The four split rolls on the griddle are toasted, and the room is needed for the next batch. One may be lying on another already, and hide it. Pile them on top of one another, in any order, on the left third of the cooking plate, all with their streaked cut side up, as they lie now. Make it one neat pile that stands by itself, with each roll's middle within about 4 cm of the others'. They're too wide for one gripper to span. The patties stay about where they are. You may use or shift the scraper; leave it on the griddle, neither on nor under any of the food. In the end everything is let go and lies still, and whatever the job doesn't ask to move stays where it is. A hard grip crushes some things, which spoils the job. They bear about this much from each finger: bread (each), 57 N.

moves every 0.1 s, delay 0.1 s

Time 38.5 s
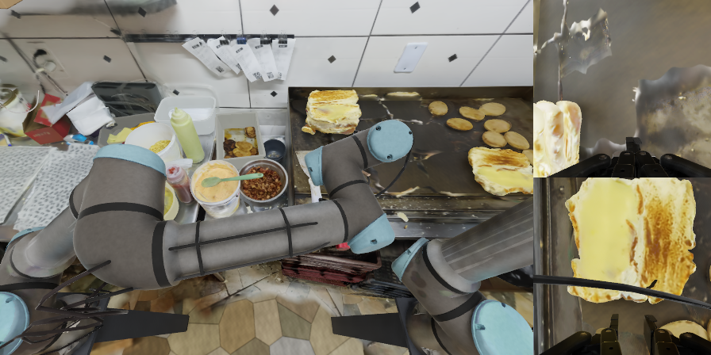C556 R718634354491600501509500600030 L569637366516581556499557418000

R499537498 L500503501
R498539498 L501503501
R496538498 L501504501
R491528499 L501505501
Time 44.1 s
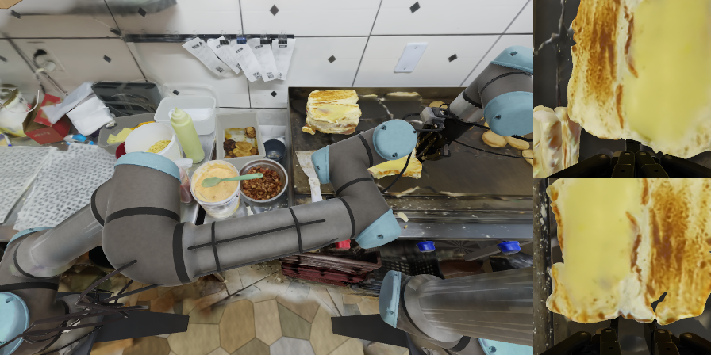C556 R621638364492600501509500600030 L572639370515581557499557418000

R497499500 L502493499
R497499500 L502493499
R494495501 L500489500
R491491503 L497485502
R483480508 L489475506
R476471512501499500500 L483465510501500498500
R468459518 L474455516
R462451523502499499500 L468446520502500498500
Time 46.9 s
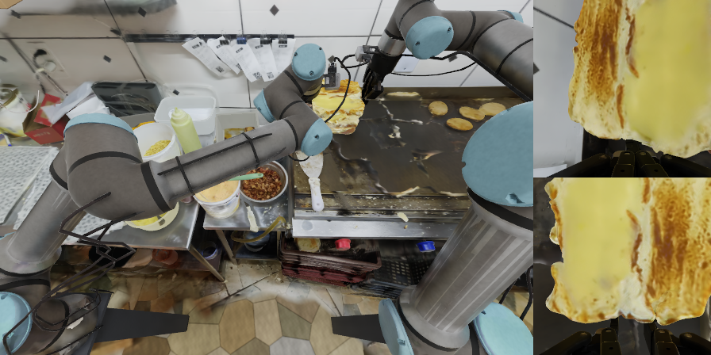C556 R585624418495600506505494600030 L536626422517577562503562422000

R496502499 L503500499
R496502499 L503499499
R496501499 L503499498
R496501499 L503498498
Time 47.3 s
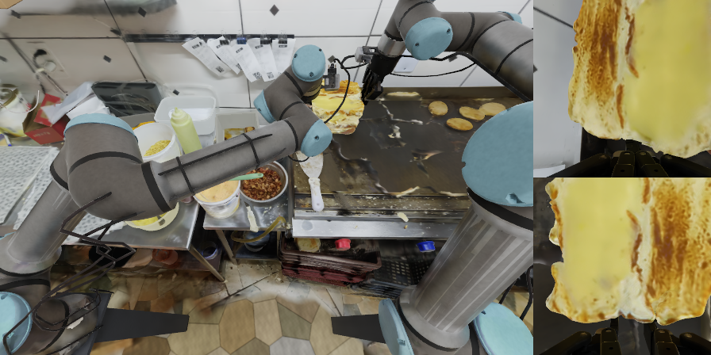C556 R585625418495600506505494600030 L536627422517577561503562422000

R496501499 L503498498
R503501499500500500540 L496497499501500499540
R510500498500500500540 L489497499501500499540
R526492493500500500540 L473488497501500499540
R543483489500500500540 L457478496500500499540
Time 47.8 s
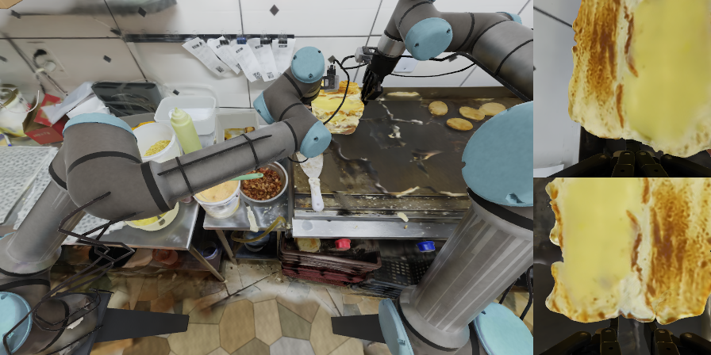C556 R586625418495600506505494600045 L535627422517577562503562422015

R555468481500500500540 L444464491500500499540
R562457474500500500528 L436454485500500499540
R562451470500500500518 L436448480500500499540
R559448467500500501518 L438445478500500499540
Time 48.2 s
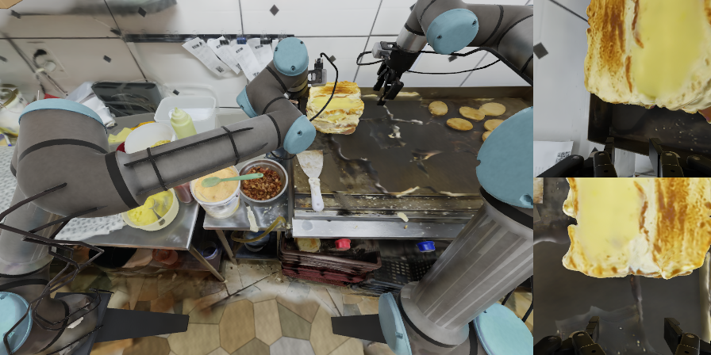C556 R599617413496600506505494600083 L522619420517577562503562422053

R548456471500500501505 L450453480500500499535
R538463476 L460461483500500499520
R525474484 L474473489500500500509
R515484490 L484483493500500500507
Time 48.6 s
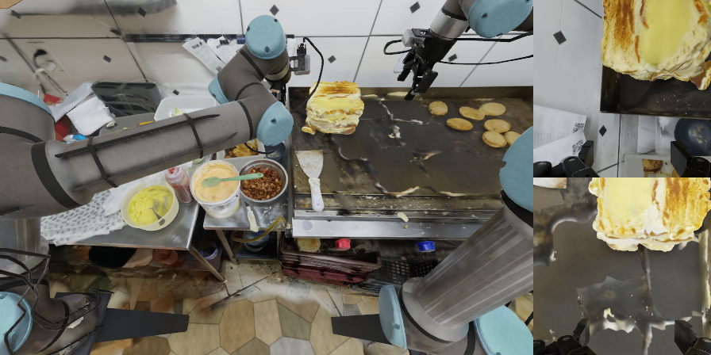C556 R611607406495600506505494600087 L510608415517577562504562422087

R508490494 L491489496
R504494497 L495493498
R502496498 L497495499
R501497499 L498496500
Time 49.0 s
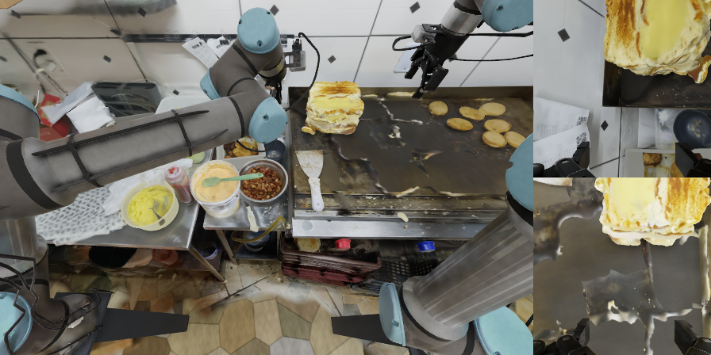C556 R612606405495600506505494600087 L508607414517577561504562422088

R500498499 L498497500
L499498500
hold
hold
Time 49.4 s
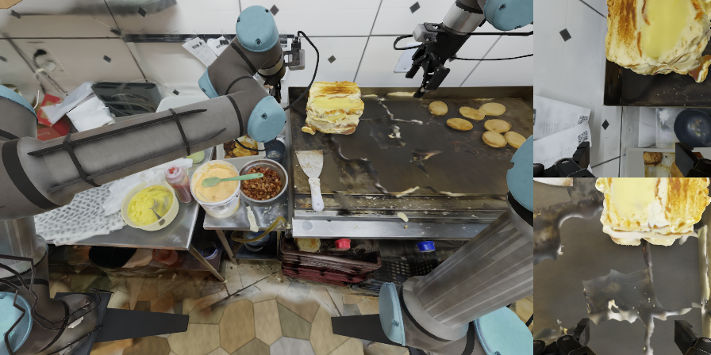C556 R612605405495600506505494600087 L508606414517577562504562422088

hold
hold
hold
hold
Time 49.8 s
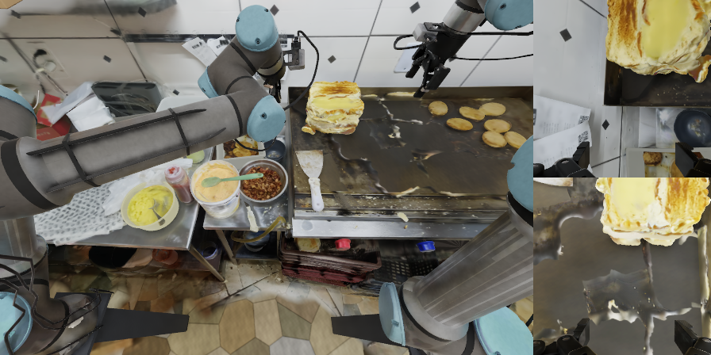C556 R612605405495600506505494600087 L508606414517577562504562422088

hold
hold
hold
hold
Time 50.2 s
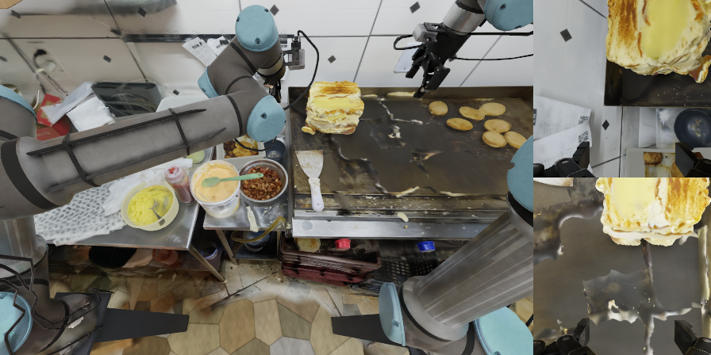C556 R612605405495600506505494600087 L508606414517577562504562422088

hold
hold
hold
hold
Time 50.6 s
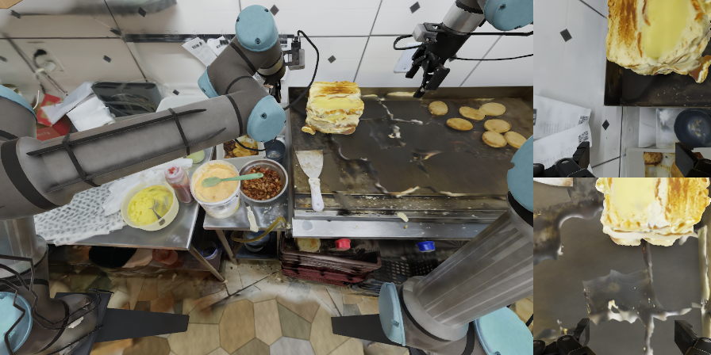C556 R612605405495600506505494600087 L508606414517577562504562422088

done
